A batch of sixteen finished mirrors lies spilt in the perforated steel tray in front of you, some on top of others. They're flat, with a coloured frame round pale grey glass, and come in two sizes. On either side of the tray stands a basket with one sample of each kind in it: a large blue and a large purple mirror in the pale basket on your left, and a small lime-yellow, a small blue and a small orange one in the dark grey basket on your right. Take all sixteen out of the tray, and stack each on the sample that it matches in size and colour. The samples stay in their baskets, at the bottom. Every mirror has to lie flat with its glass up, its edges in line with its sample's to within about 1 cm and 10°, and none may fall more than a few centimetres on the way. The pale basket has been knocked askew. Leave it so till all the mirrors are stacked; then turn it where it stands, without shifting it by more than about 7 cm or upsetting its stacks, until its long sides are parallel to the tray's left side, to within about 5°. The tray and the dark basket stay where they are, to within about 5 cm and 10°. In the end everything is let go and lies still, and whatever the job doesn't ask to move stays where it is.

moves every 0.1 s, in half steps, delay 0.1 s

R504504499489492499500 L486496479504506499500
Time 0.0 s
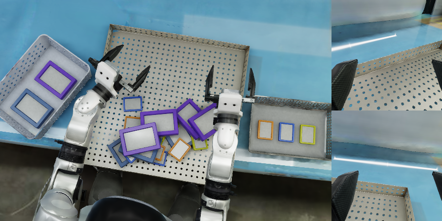C579 R540703317508499600599492492085e527710224 L482712328563512577578497437085e439709244

R509506495479486497500 L470492458508512500500
R511506493470480496500 L460480442512518499500
R510506491466480497500 L459470439514520496500
R509510487464480495500 L458466437510520497500
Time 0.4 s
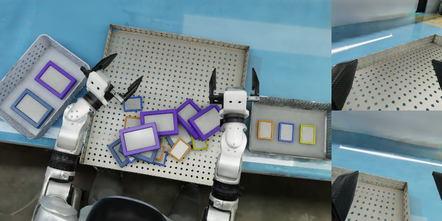C579 R541705316498515599599488503085e532708225 L476712319569510571572501430085e433709238

R508512483464482495500 L458464437508520498500
R506512482462482491500 L458458437506520498500
R503512481462482490500 L458460437502520499500
R503512479463484487500 L461456438497520503500
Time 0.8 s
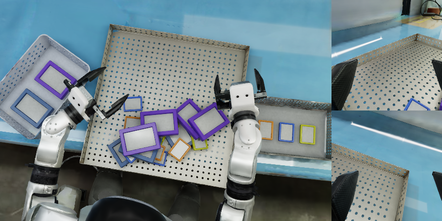C579 R542706313488536592597485518085e540702228 L469707307578508562562503422085e425706231

R504514476463484487500 L463452438493520506500
R505514474463484487500 L471446439487522512500
R507514471465486487500 L476444440484522517500
R508518469465486485500 L488448447479522522500
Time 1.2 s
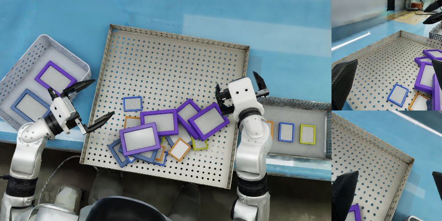C579 R542708309483556581593481532085e547695231 L464698296585519550550503414085e415698228

R510516468465486485500 L496454453476520527500
R512514468464486483500 L509464464475516531500
R513514465467486484500 L515474471476514535500
R515516463467486484500 L522488475477512537500
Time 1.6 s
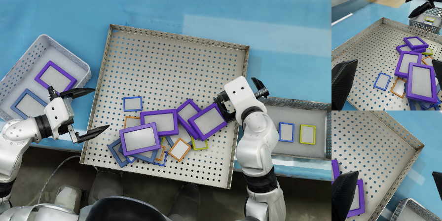C579 R542711303482574565586479547085e553687232 L466691289585541534537501407085e407686235

R517514462467484484500 L523500479477510537500
R520512459467484484500 L529520478477506539500
R523512454467484484500 L531538475478504541500
R524512452469482485500 L530560473479504539500
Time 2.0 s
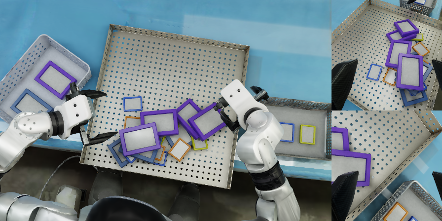C579 R544714295484587546577482561085e556679232 L473692285574563524529502404085e407675247

R528510449470482487500 L528576474481502536500
R531508444471480491500 L523586477485502531500
R534504443473480493500 L520588480489502528500
R526500466484488496500 L508562490493498519500
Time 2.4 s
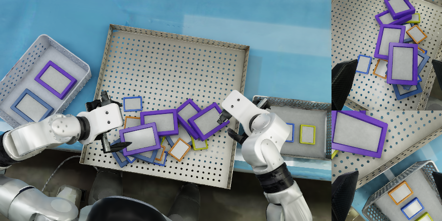C579 R548717283485596525566491574085e559673230 L479705280562577516524501403085e412672256

R523496471489488497500 L505548497498500517500
R524492473489490499500 L504544501500500515500e517504518
R527492470489490499500 L509542502502502514500e520506520
R521494480494494500500 L504532507501498510500
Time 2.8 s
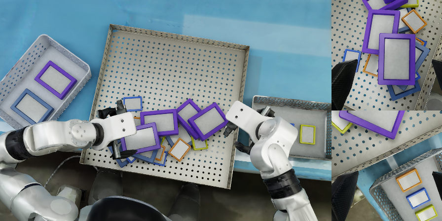C579 R551718277484598514559498581085e561671226 L481713277555583513520502402085e416675260

R521492486496496501500 L504524507502498508500
R520490488496498501500 L501522510502496508500
R520490488498498501500e505478488 L501518512504496507500
R518490489498500501500e505478488 L501516512504496507500e509494510
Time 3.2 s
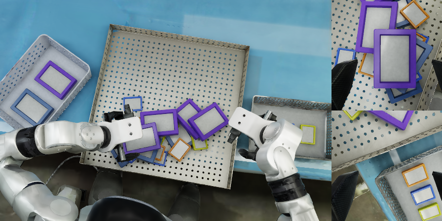C579 R553719273484598508554502584085e562669224 L482718276551585512519502402085e418677262

R514490492499500502500 L501514512504498507500e506490509
R513492494499500502500 L503514510
R517488495500500500500 L504514507501498504500
R516488498 L503508512
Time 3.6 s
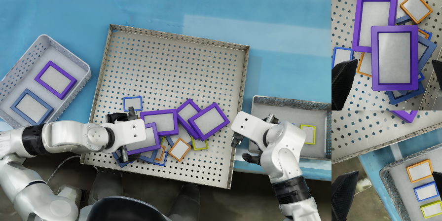C579 R554719270483598504551505586085e562667223 L483720276548587512517504402085e420677264

R513488503 L499502513
R512490505504504501500 L498498515
R512490505504506501500 L498496515
R512490505504506501500 L498496515
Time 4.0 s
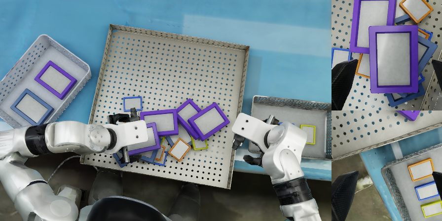C579 R554719270482598503550506586085e562667223 L483721276548587512517504402085e420677264

R512488507506506498500 L498496515
R508490506504504499500 L499496513
R505494505 L500496508
R503496503 L499498504
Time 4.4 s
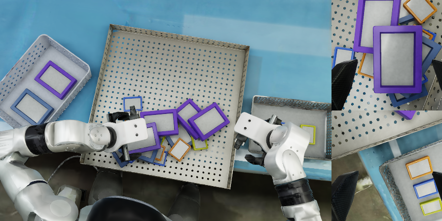C579 R555718270483598505552505585085e562666222 L483721277547587513519505402085e420677264

hold
hold
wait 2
L505504497
L511510495
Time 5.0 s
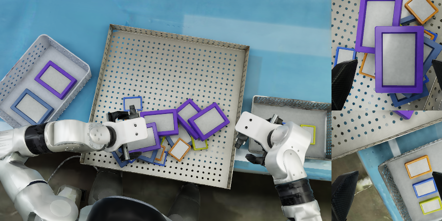C579 R555717271482598506553504585085e562666222 L483721278547587514519506402085e421678264

L516518491
L515524488
L510532491
L505536495
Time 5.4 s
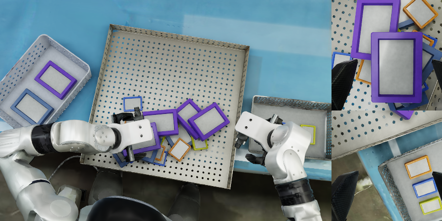C579 R555717271482598506553504585085e562666222 L486724277548587514519506402085e423680265

L504532499
L504526499
L503520497
L503516495
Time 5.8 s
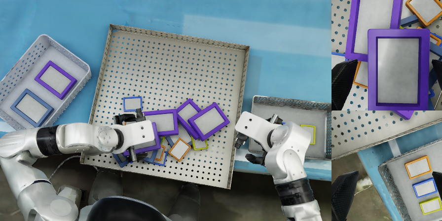C579 R555717271482598506553504585085e562666222 L486728277547587515520506402085e423683264

L502510493
L500506494
L500504494
L500504492
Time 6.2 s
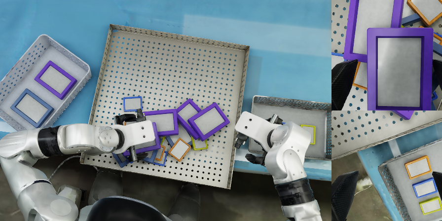C579 R555717271482598506553504585085e562666222 L486729277547587515520506402085e423683264

L500504494498500501467
L500502494500500500467
L500502494500500500480
L501502496500502500487
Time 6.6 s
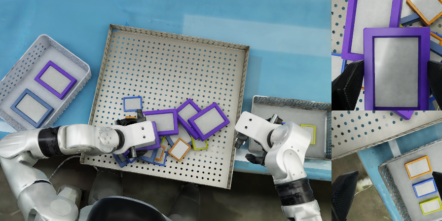C579 R555717271482598506553504585085e562666222 L486729277547587516520507402065e423684264

L501502496498500501487
L499502498498500501487
L499492498e500488506
L499486498
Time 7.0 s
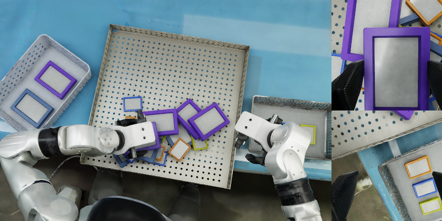C579 R555717271482598506553504585085e562666222 L486730276547587515520506402065e423683264

L500472500
L502460501
L501454504
L501454502
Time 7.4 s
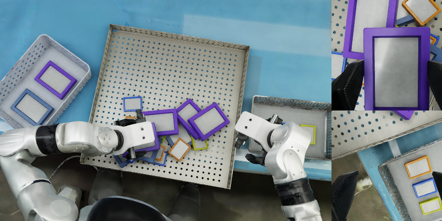C579 R555717271482598506553504585085e562666222 L486724276547587514519505402065e423680265

L501470502
L501484502
L502492506
L502492508
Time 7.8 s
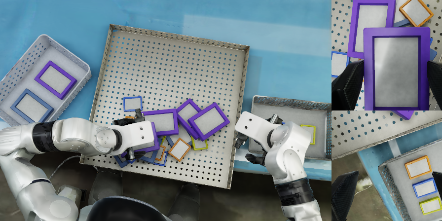C579 R555717271482598506553504585085e562666222 L486722275547587513519505402065e423678266

L502494508
L502494508
L502494506
L502496506
hold
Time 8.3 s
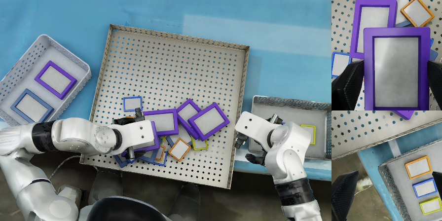C579 R555717271482598506553504585085e562666222 L486721276547587514519506402065e423678266

hold
hold
hold
R488506501502498499500 L490500523504494501490
R474512505505494497500 L480500549508486500490
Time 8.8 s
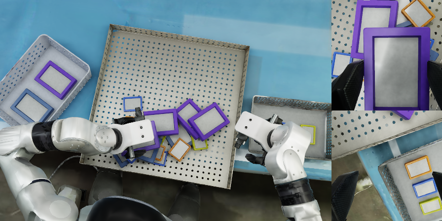C579 R555717271482598506553504585085e562667223 L486721277547587515520506402065e423677266

R462518506507490496500 L471502570513480501490
R456520506507488494500 L469502577515476500490
R454520506507488494500 L467502579515476500490
R455518504506486492500 L467502579515476500490
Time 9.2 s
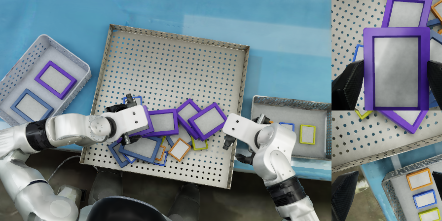C579 R547721272483598508547500588085e562669224 L480721289543586527533513406065e421677265

R457518503506484490500 L465502580515474500490
R457516503506484490500 L465502580515474502490
R455514504506482490495 L464500580513472503490
R457514503505480488495 L464500580514470505490
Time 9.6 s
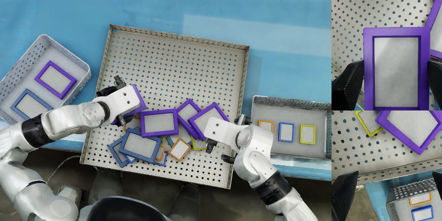C579 R538723273487599510538496593083e560671228 L474721303537584540547520414065e420676264

R457514501505478486493 L463498578513466503490
R458514499504476484495 L461496579514464505490
R462512498504476484493 L457490578513460503490
R466512497502474485495 L455484578515456502490
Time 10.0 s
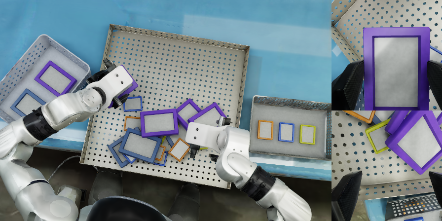C579 R530725273493599510523492597075e557673233 L468721315526581552563527427065e422678265

R470512498502474485493 L450484569513454501490
R472512495502474485495 L453482562510454497490
R476510494500474485494 L450480553509454495490
R478508494500474485500 L450478546507452494490
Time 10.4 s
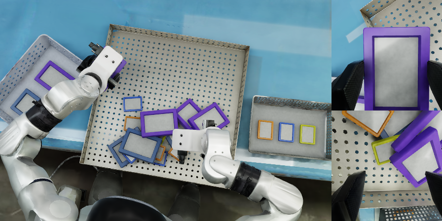C579 R525727273499599511507489599067e554673238 L459719326510578562580531449065e425679267

R480508493501474487493 L448478537506454492490
R479508491501472487495 L446478531506454490490
R481508491499472488500 L445478527505454488490
R481508493499472488500 L446484521505454486490
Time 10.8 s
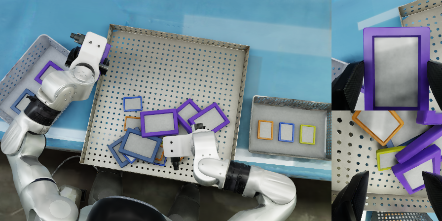C579 R521728272505599512491489599061e552672242 L450716331495575565593528475065e427680268

R485508490499472488500 L442488516503454487490
R485506490499470488500 L443490511503456487490
R485506490499470488500 L441494505503456487490
R485506490497470488500 L440498502503456487490
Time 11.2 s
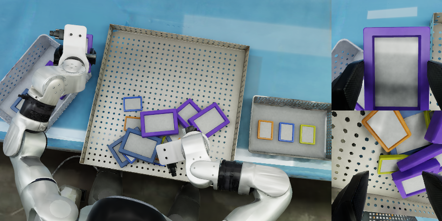C579 R519729271510599512474491596061e549670245 L439715333482576563598521502065e427681267

R487504489497470488500 L444504499502456485490
R489504489497470488500 L447508496500456485490
R489502489497470488500 L450512491500456485490
R489502489497470490500 L451514488500456485490
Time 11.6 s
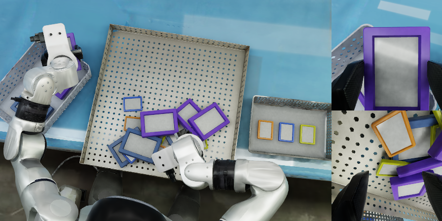C579 R517729270515598513458495591061e547669247 L430717331472578556595513529065e426684266

R487502489497470490500 L456518483498456484490
R485502490497470490500 L459520480496456485490e511524493
R483502492499468490500 L467526476496458485490e513526494
R486504493499470490500 L467528476494458487490
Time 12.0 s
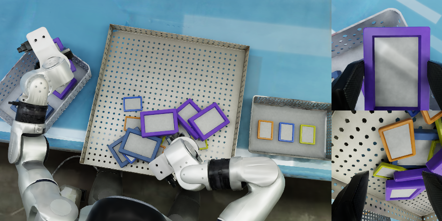C579 R515728269518597515443498582061e545667249 L424722327468583545585505552065e427687264

R490504494498480494500 L471514485498470492490
R490504494498482494500 L482514486496476493490
R491502496498482494500e484486510 L487516483496478493490
R491502498500482494500e483486513 L491518482494478493490
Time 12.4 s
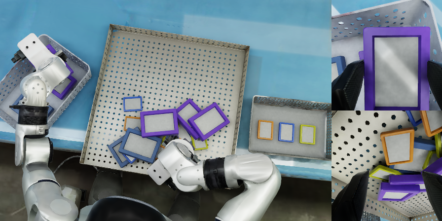C579 R513728269520597517434500575061e543666251 L420726323465586536574502567065e428689264

R495504495498488494500 L493512488497484497490
R494506493497490497500 L495508489497486497490
R495504495497490497500 L495508491497488497490
R495504497499490496500 L497510488497488497490
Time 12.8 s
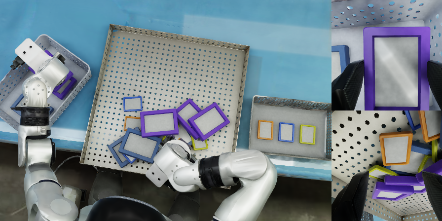C579 R512729268521596518430502571061e541664253 L420728321465588530567501575065e429691263

R496502499499488496500 L497510488497488497490
R496502499499488496500 L497508488497488497490
R496502501499492498500 L498502494499492498490
hold
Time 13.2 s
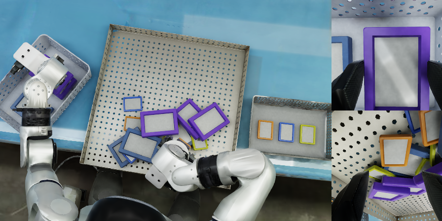C579 R511729268522596518426504567061e540664253 L419730319465590525560501580065e430691263

hold
hold
hold
hold
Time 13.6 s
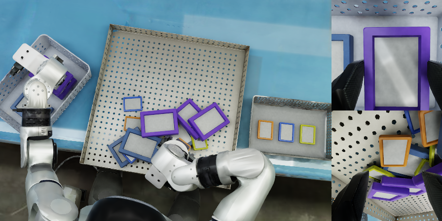C579 R511729268522596518426504567061e540664253 L419730319465590525560501580065e430692263

hold
hold
hold
hold
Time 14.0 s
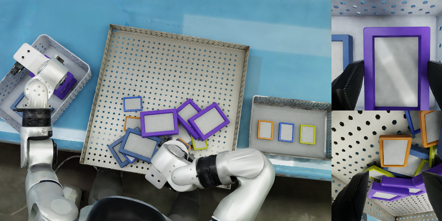C579 R511729268522596518426504567061e539665253 L420730319465590526561501580065e430692262

hold
R500514500503500497500 L498512501505502503490
R501528502507500496500 L500522500510502508490
R503538503507500496500 L501528502510502508490
R508538506 L502528506509502504490
R505532505 L500522506
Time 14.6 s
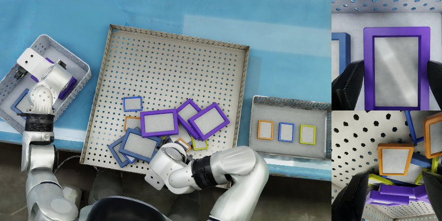C579 R510735268523595521425504566061e537668254 L419734319463588530562499579065e430695260

R503524503 L499520502
R502516501 L500516500
R502510501 L499514498
R502506501 L499508498
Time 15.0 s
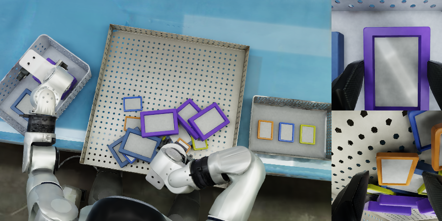C579 R511738269524595522425504566061e537670254 L420737319463587531562498579065e430695260

L499508498
L499508496
L499508496
R500500500500502500462 L499506496498500501514
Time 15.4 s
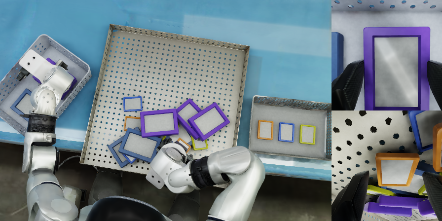C579 R511738269524595522425504566061e537671254 L419737319463587532562498579065e430695260

R500500500500502500462 L499506496498500501514
R500500500500502500476 L499504498498500501510
R500500500500500500485
R500500500500500500485
